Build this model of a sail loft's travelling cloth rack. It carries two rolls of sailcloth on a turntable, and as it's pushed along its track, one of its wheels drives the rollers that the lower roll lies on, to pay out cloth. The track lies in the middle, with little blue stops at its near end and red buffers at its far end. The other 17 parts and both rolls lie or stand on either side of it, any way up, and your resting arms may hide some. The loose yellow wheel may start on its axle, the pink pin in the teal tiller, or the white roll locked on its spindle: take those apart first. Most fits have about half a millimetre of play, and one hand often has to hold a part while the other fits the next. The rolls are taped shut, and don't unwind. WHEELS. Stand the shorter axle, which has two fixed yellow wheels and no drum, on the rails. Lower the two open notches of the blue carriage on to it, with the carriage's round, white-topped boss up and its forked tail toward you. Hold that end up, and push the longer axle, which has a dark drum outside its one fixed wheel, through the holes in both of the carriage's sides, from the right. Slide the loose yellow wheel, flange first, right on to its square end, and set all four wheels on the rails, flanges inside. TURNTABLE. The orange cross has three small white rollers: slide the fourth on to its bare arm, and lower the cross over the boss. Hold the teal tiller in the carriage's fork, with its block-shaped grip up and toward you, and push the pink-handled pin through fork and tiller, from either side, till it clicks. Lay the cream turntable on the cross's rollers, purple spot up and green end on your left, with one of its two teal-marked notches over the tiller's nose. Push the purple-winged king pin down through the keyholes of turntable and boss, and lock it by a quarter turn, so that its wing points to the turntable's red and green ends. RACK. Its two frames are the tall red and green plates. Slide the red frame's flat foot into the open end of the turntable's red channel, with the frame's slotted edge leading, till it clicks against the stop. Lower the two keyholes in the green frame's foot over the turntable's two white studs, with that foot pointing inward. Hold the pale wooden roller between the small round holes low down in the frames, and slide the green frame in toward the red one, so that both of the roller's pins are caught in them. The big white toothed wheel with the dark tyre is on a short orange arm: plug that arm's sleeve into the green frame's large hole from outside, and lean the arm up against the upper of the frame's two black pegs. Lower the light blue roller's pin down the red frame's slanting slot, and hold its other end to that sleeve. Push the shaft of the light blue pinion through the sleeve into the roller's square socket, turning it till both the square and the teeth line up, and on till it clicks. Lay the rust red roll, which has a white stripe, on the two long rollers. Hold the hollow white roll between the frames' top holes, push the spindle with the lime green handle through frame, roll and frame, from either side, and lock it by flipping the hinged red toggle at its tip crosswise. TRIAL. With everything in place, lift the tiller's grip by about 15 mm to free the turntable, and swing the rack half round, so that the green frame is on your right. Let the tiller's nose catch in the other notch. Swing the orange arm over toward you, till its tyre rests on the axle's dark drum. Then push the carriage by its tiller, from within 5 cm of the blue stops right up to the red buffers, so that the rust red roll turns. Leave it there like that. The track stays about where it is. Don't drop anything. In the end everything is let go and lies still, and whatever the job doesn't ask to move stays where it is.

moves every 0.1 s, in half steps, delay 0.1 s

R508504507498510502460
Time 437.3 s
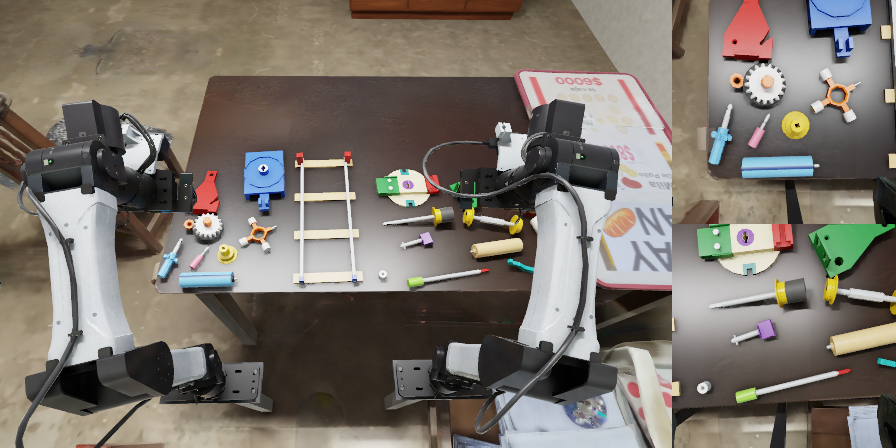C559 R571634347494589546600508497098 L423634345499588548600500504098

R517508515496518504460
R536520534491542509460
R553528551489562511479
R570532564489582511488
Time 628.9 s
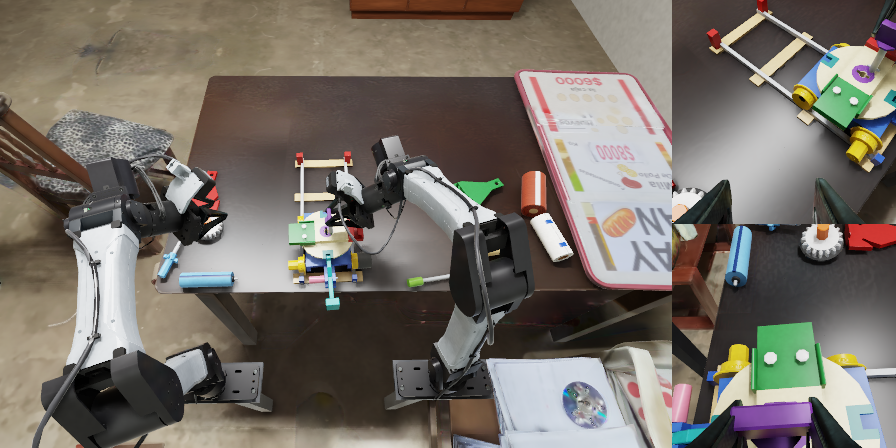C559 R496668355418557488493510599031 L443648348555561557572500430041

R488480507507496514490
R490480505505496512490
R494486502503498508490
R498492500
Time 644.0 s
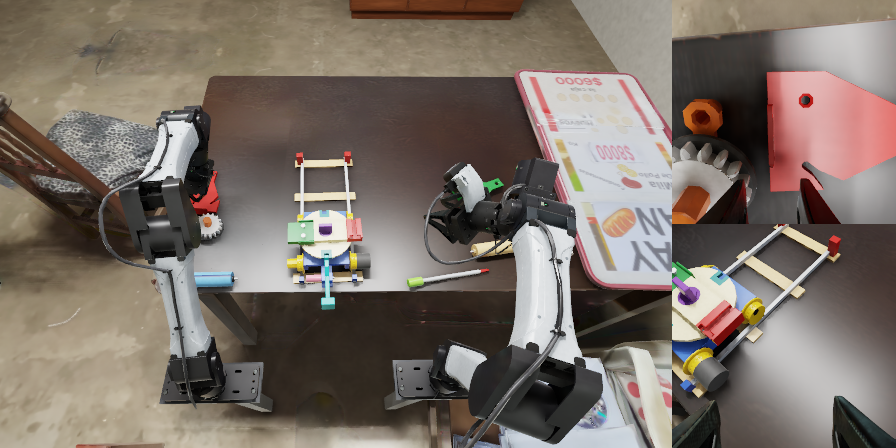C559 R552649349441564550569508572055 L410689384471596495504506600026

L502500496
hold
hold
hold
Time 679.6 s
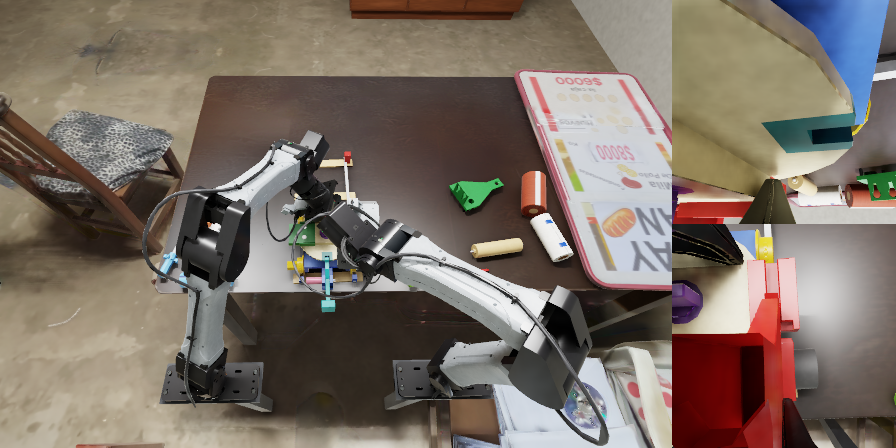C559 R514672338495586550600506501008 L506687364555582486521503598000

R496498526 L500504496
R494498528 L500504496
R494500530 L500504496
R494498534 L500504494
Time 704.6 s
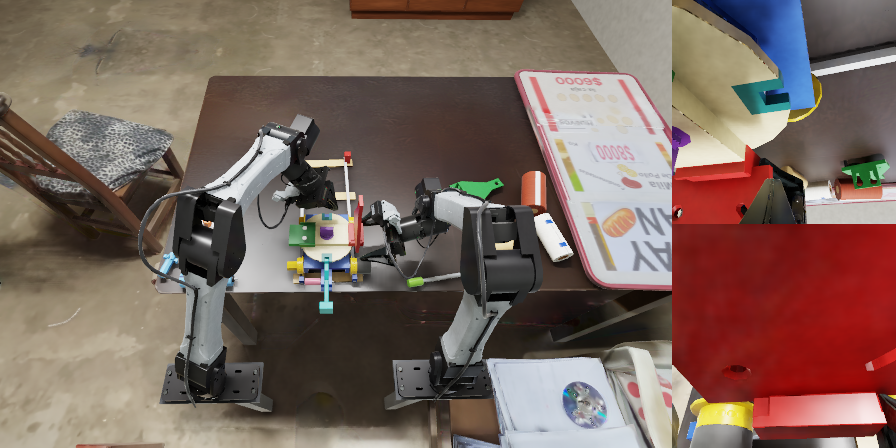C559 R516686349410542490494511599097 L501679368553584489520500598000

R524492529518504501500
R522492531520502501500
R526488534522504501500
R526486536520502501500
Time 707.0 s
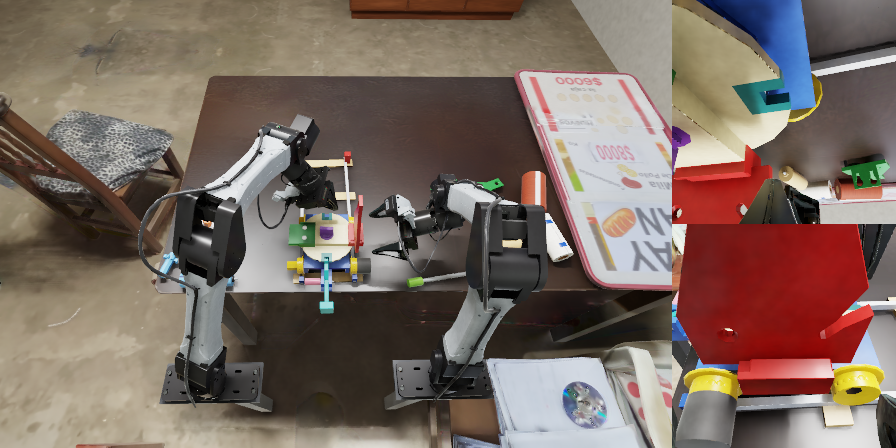C559 R523682353410542494495503600097 L501679368553584489520500598000

hold
R494502494498508500500
R487504491496516500500
R481506485494524500500
R477496487496528502500
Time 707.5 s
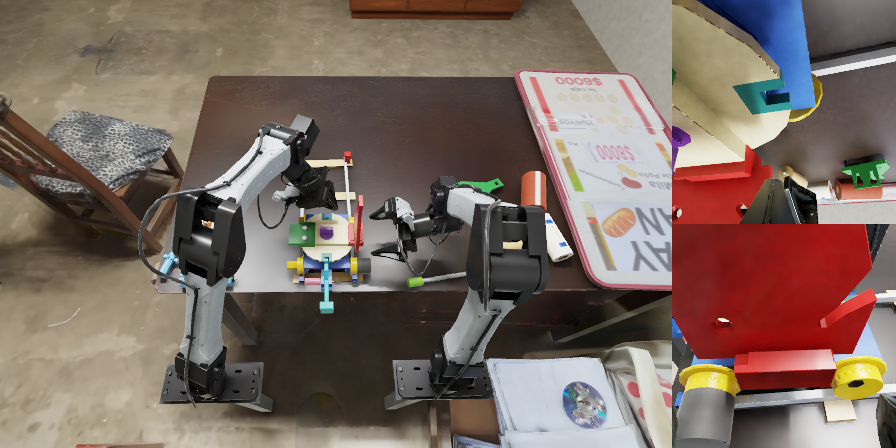C559 R522685351410543498501506600097 L501679368553584489520500598000

R472488500502524502500
R472490508502520502500
R481492513502514502500
R483496511502510500500
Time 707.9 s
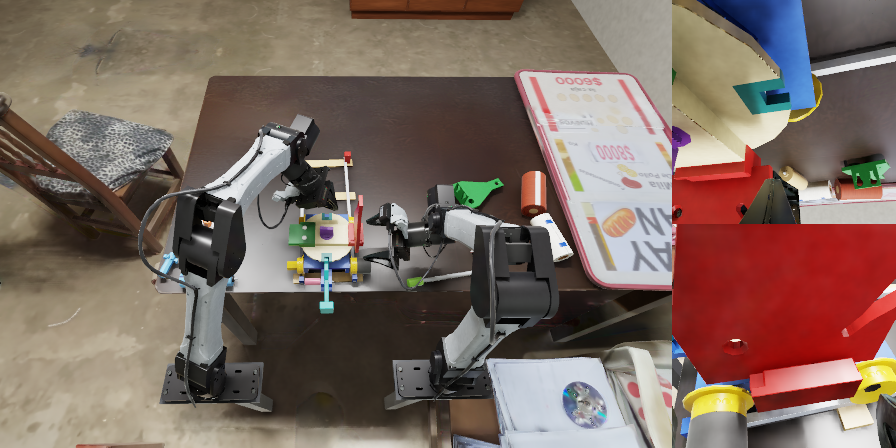C559 R519685350409541506510508599097 L501679368553584489520500598000

R484496507504506498500
R480498503
R480500499
R480502499
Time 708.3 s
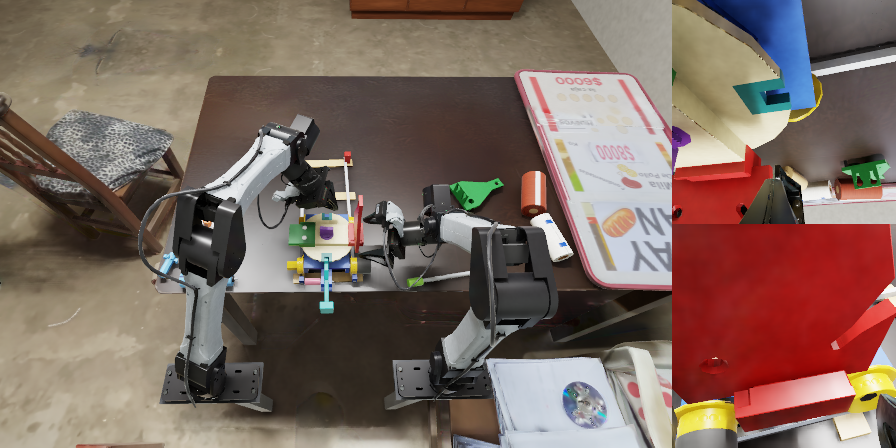C559 R516685352409541507512508599097 L501679368553584489520500598000

R486502499
R490500499
R496498496
R496500494
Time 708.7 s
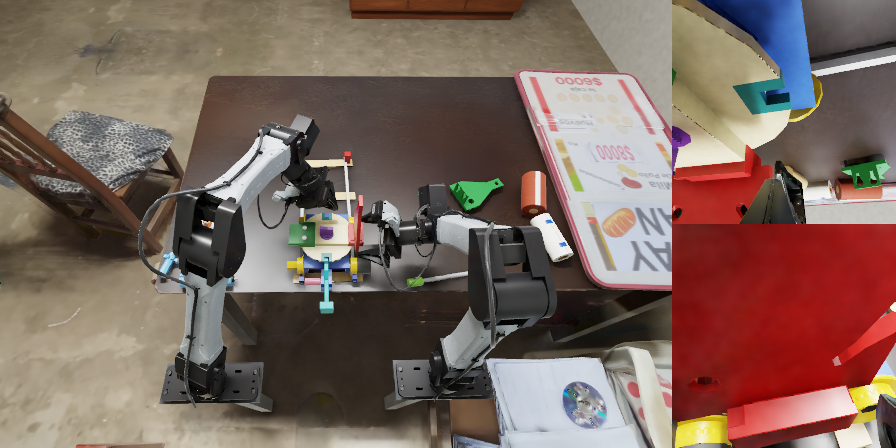C559 R515686352409541508512507599097 L501679368553584489520500598000

R495500492
R495500492
R498496494
R498492498
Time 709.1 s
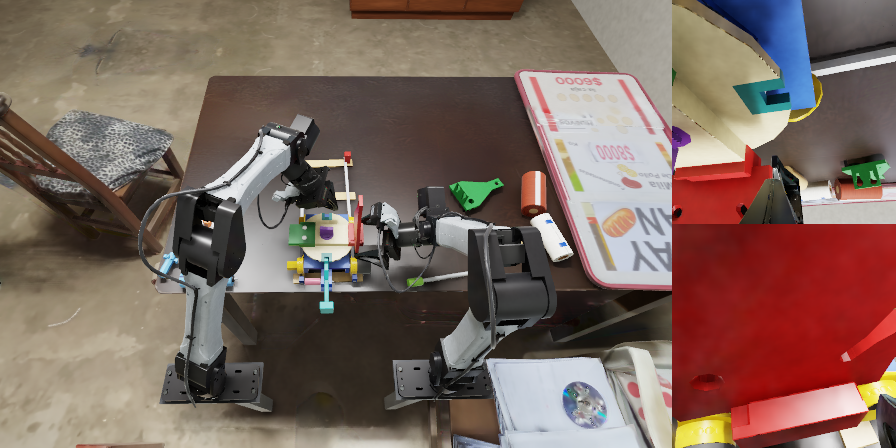C559 R515687351410542508513508599097 L501679368553584489520500598000

R500492502
hold
hold
R500502498500500500471
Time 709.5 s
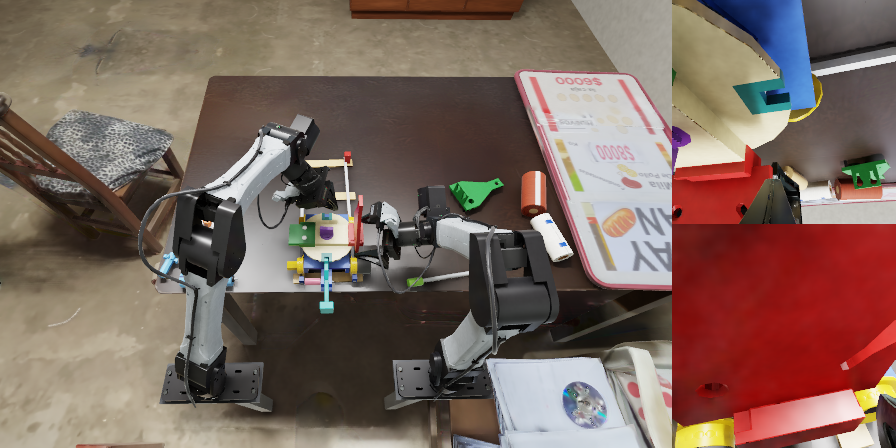C559 R515685352410542509513506599097 L501679368553584489520500598000

R500502498500500500471
R500500498500500500484
R500500498498500502495
R500500498498500502495
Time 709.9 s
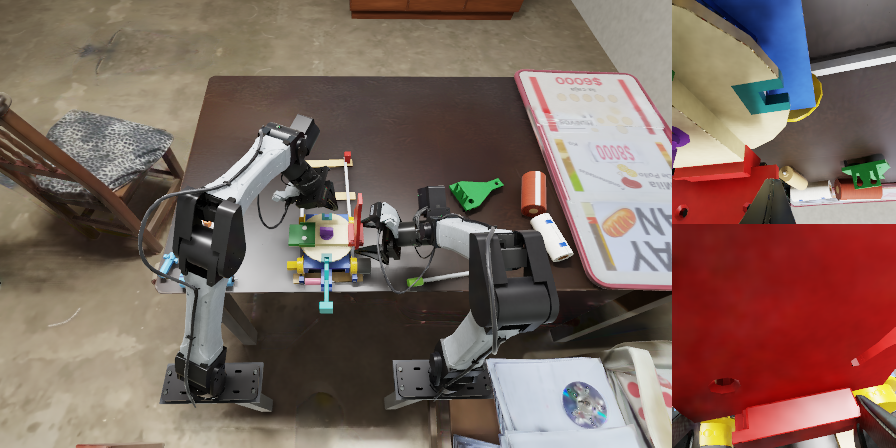C559 R515686352410542510513505599075 L501679368553584489520500598000

R500500498498500502494
R500500498498500502504
hold
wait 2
R500500498498498500524
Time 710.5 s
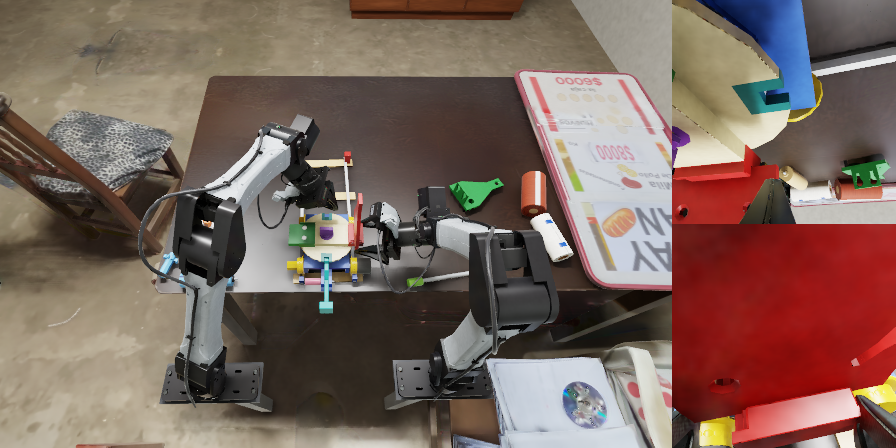C559 R515686352410542510513505599075 L501679368553584489520500598000

R500500498498498500524
R500500498498498500516
hold
hold
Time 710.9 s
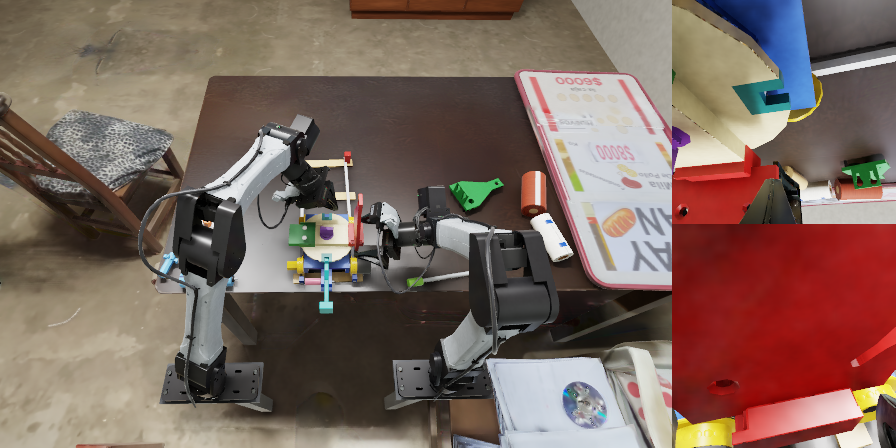C559 R515686352410542510513506599097 L501679368553584489520500598000

hold
hold
R498496504
R508494505504500500500
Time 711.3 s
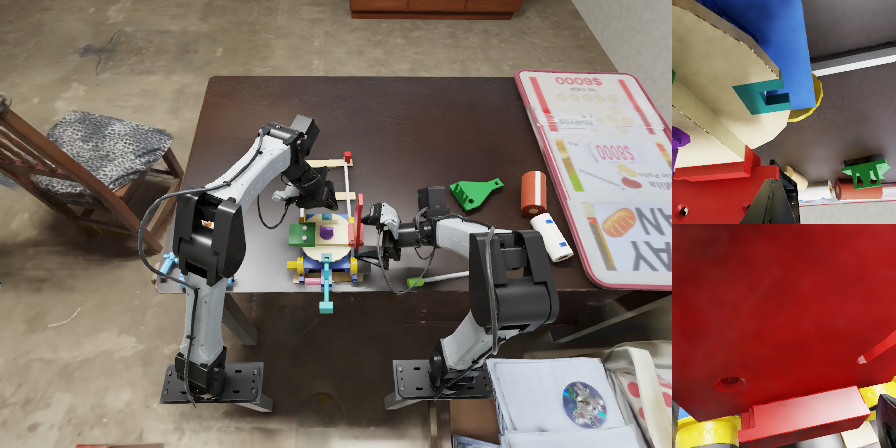C559 R515686351410542509513507599097 L501679368553584489520500598000

R520490507
R518490505
R520490503
R518490499
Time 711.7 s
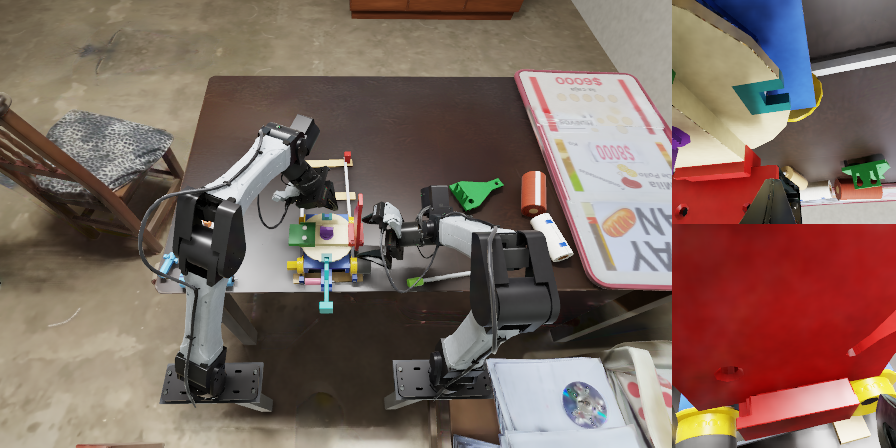C559 R517685351410542509513506599097 L501680368553584489520500598000

R520488499
R520486499
R516488499502502500500
R516488497
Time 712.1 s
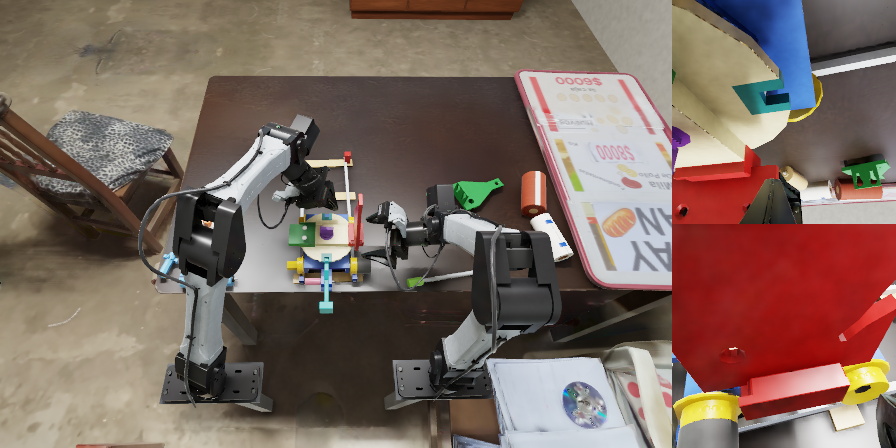C559 R519685351410543509513506599097 L501680368553584489520500598000

R516486497
R514486499
R508484501
R504484502
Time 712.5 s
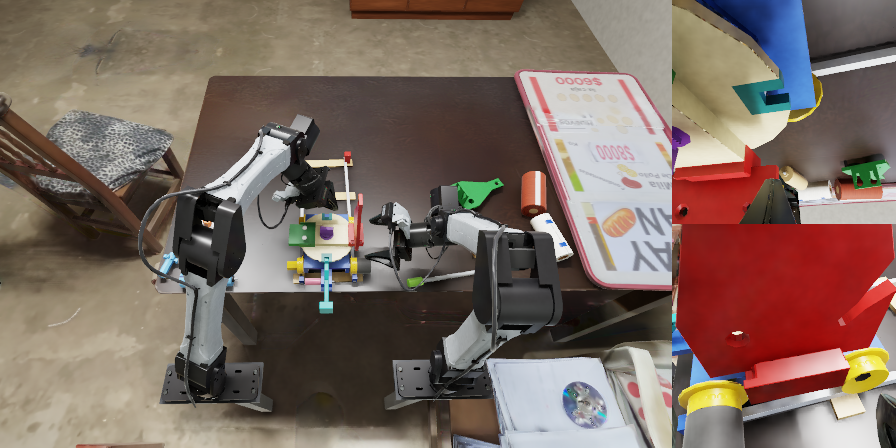C559 R521685350410543509513507599097 L501680368553584489520500598000

R504486504
R504486504
R504486504
R502486504
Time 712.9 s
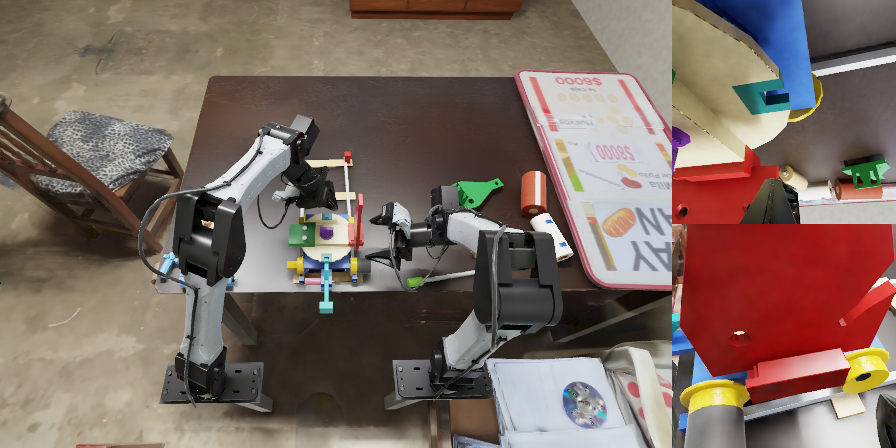C559 R521684350410543509513506599097 L501680368553584489520500598000

R502490502
R500494502
hold
hold
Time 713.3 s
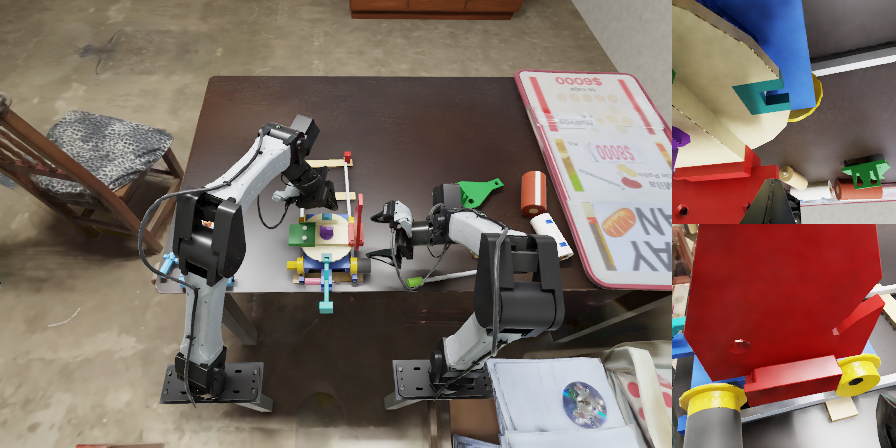C559 R521683351410542510513505599097 L501680368553584489520500598000

hold
R512488507494510498477 L486484503508506497500
R523476513488518497477 L472470506518514493500
R538466530474534494487 L442436508537528488500
R549464541461544488500 L416402507555540484500
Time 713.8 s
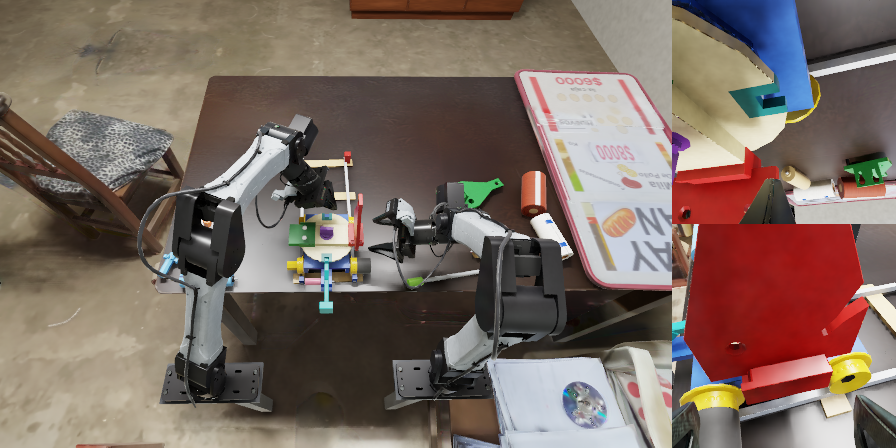C559 R524678352410542515519507598075 L499680369554584489525496597000

R556486557443554482500 L400370500573550481500
R560508564430562476500 L399354490585558483500
R566528566420568473500 L406374478587562488500
R570546566414574473500 L414402471588566494500
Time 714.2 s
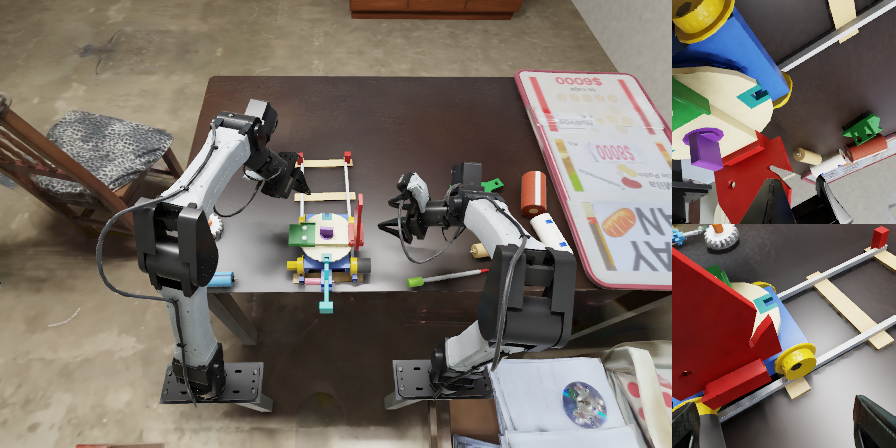C559 R531671363419552526543524587075 L482662371560580506542462582000

R580560563412582474500 L422430469586566502500
R584562557414586473500 L426444471589566506500
R590554552420590473500 L432448470593566512500
R594548552426592471500 L434446472597564514500
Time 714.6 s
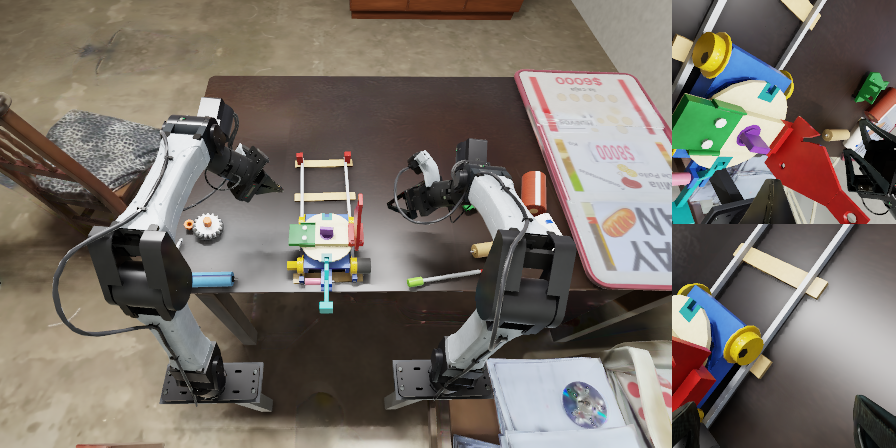C559 R541673374435570531572544553075 L468656365562577516562440550000

R599546546432596470500 L438448474599564520500
R603546541436598470500 L439448480604562523500
R608542533440602470500 L443452480604562527500
R612538531446604469500 L445456480604562531500
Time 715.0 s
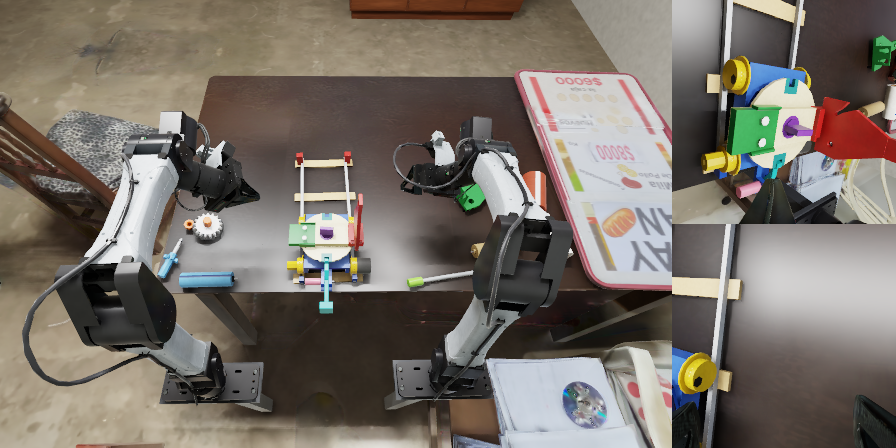C559 R553673382456584533589544506075 L458653358561574528576435507000

R614532525452606469500 L449460479603560538500
R615528519458608467500 L453462479603560541500
R617524515464610464500 L457466479601558546500
R619520510468610462500 L459466479599556548500
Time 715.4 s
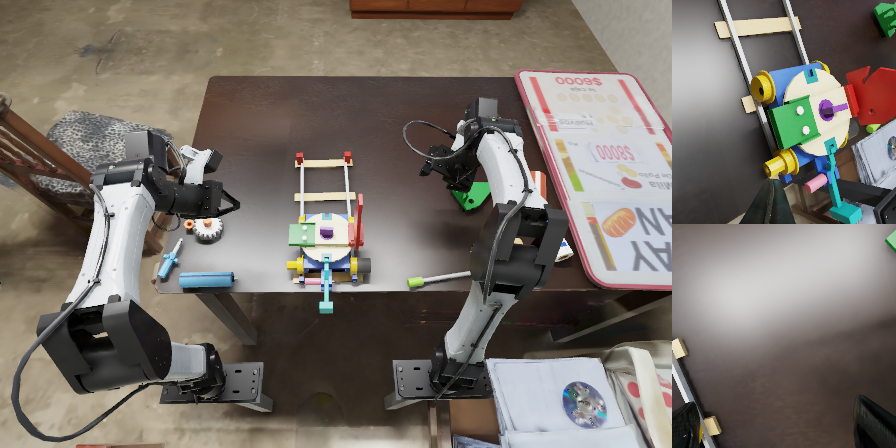C559 R566671387481592533584533457075 L449651352559570541581453464000

R617532511471608462500 L465470484589550546500
R615544511476606463500 L471470490579544543500
R599574514474592468500 L482472497564536534500
R585596517474580472500 L488474503552526527500
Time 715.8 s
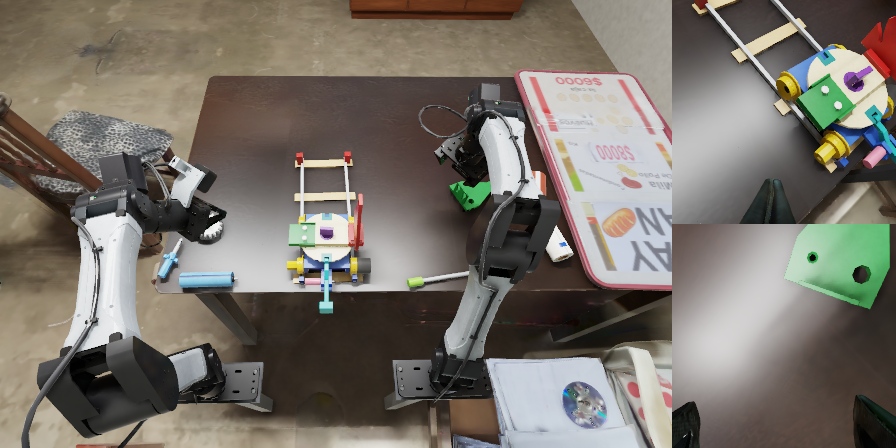C559 R579672391505596527558520421075 L444651347555566550577483438000

R567594512478558475500 L495472508539518518500
R552582505481544479500 L497472510531512512500
R542552497487528481500 L497470512525508508500
R536532500491520481500 L497472512522504505500
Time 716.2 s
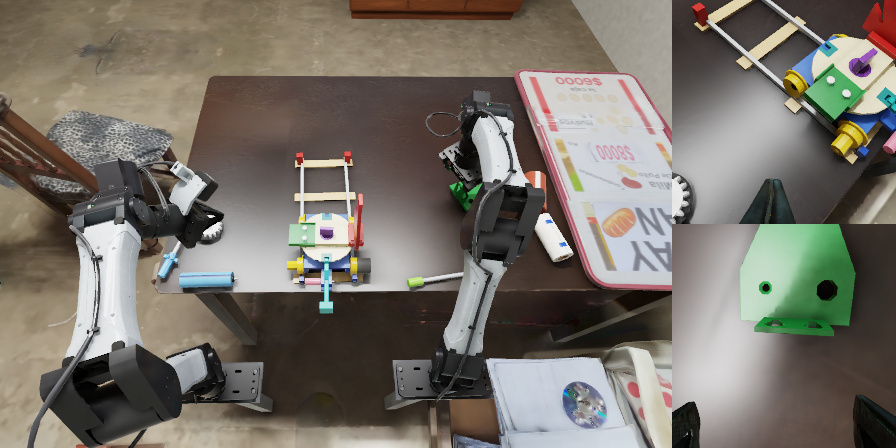C559 R584682394512598518541512409075 L444651346555565552573492432000

R532528496493514482500 L497472512520504505500
R530528496491510483500 L497472512520502503500
R528530496491508485500 L499474510518502503500
R528530496491508483500 L498480506514502503500
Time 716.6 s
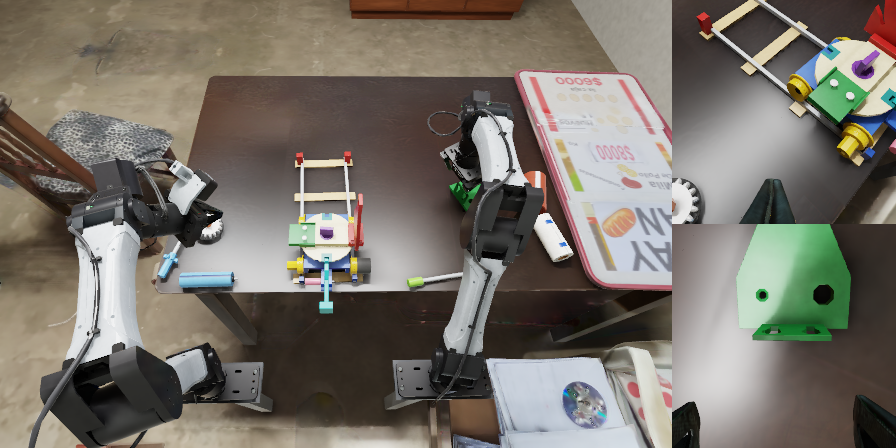C559 R584682394514597518538511408075 L444649347555563555572497431000

R524528496491508485500 L500490504506502502500
R520520497493506488500
R514510499497502490500
R508498501
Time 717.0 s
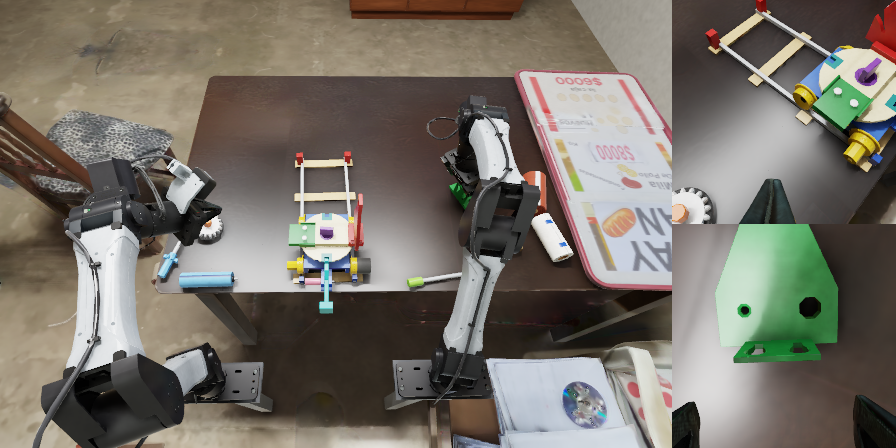C559 R587686393520597513536505407075 L444647347555561557572500430000

R504496502
hold
R498498502
R496498502
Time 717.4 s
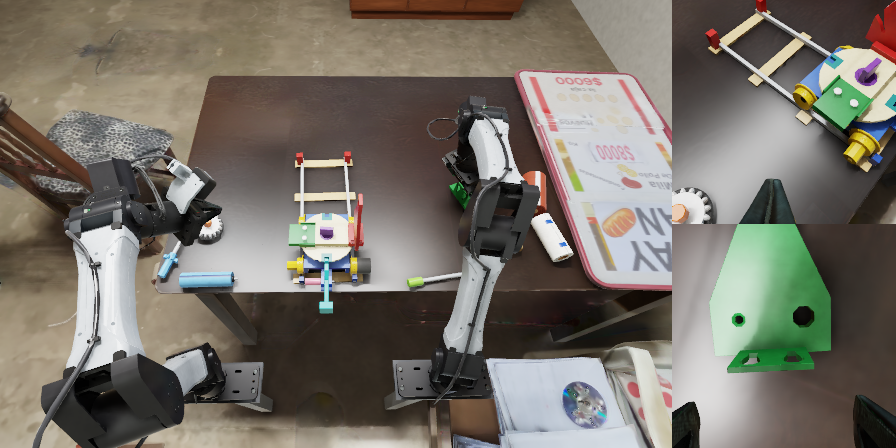C559 R588686393522597513536504407075 L444647347555561557572500430000

R496498502
R496498502
hold
hold
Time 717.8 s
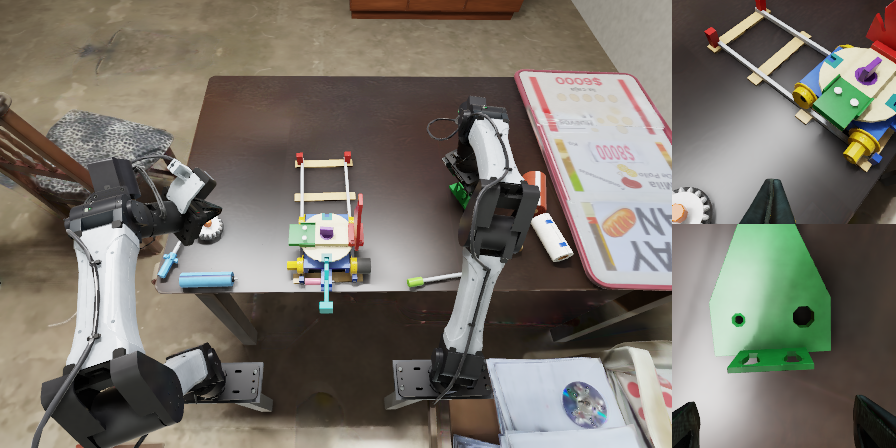C559 R588686393522597513536504407075 L444648348555562556572499430000

hold
hold
R502510502
R506522506
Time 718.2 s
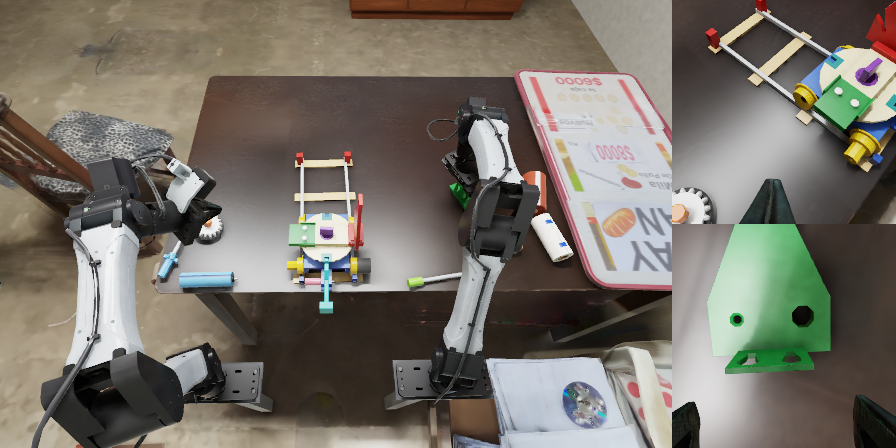C559 R588686393522597512536504407075 L444647348555561557572500430000

R508534507
R511536511
R513536513
R513534511
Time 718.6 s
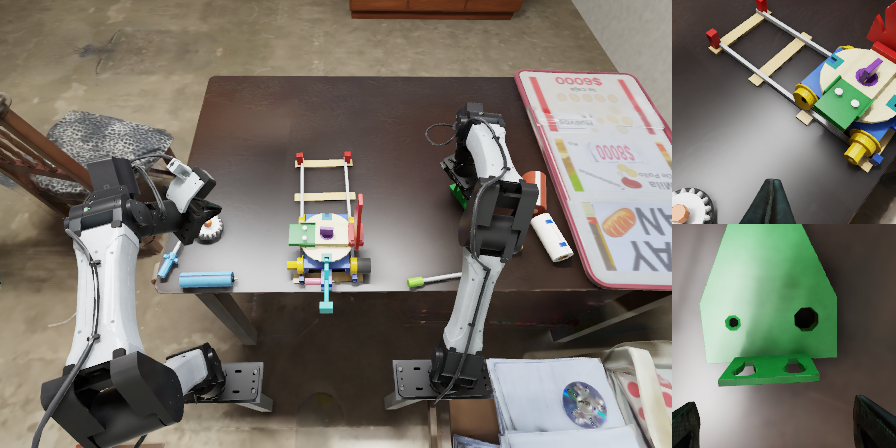C559 R589691393522597513536504407075 L444647348555561557572500430000

R513534509
R510538505
R508538505
R506532504
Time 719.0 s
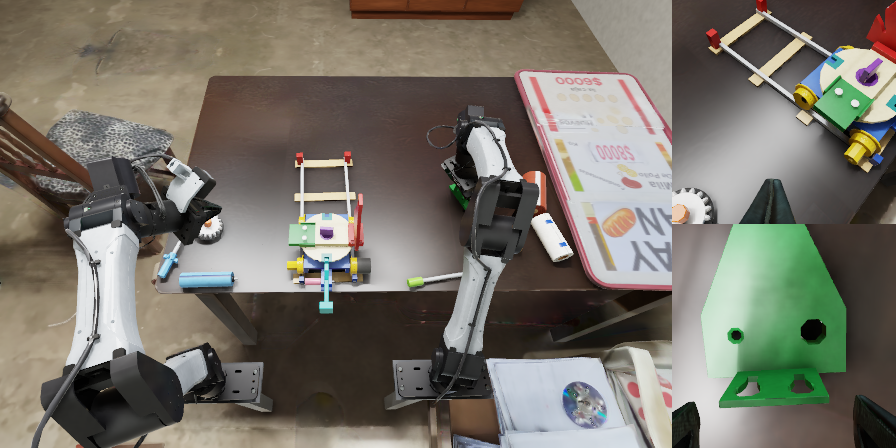C559 R590693394522596515535506407075 L444647348555561557572500430000

R506534504
R508540501
R508542499494498502500
R506540500494498502500
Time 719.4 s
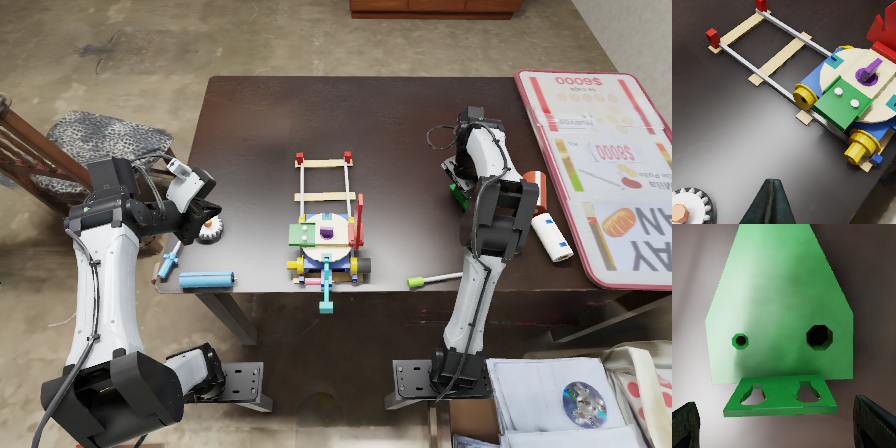C559 R590694395523596516536507407075 L444647348555561556572500430000

R506536498494498502500
R504532498494498502500
R504532498494498502500
R504530498494500502500
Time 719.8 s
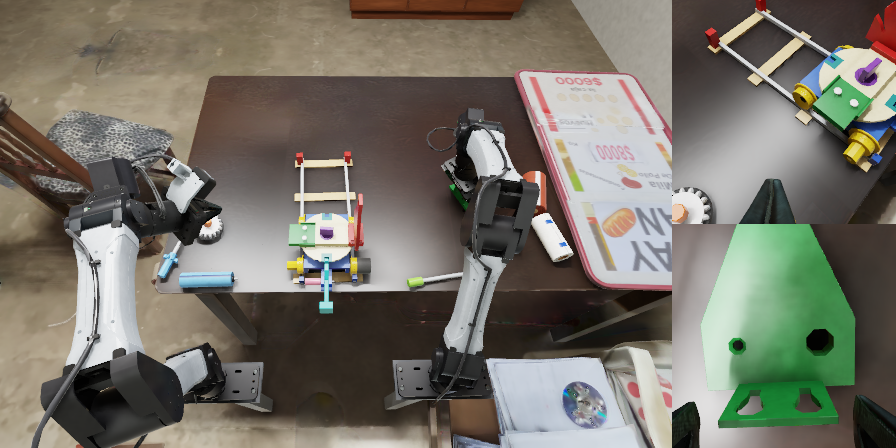C559 R591695395523596516536507407075 L444648348555561556572499430000

R502526498494500502500
R500518498
R498506500
R498496502
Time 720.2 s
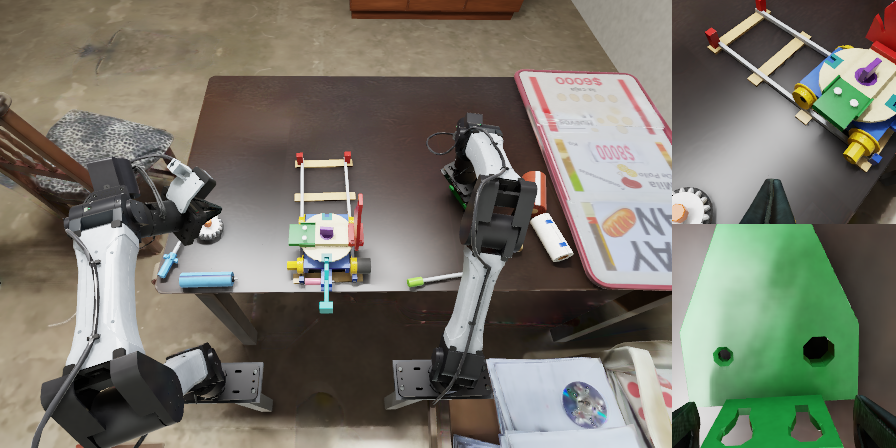C559 R591699394522597513536504407075 L444648348555561556572499430000

R498494502
R498494502
R498494502
R498494504
R500494504
R500494504
R500494504
R500494504
R500494504502500500460 L500500500500498500540
R500494504502500500460 L500500500500498500540
